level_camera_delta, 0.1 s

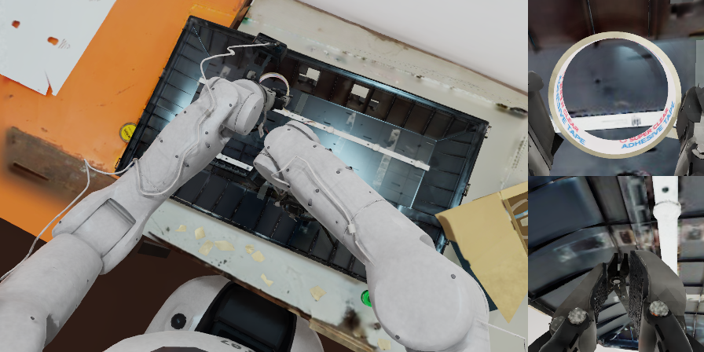R 102 845 152, 24 95 -18, 61 0 79, 14. L 17 831 427, 32 79 53, 88 -4 -47, 85. Camera 902, 0 97 25, 100 0 0

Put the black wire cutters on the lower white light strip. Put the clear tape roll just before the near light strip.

R502505504500500499486 L506505502500500500459
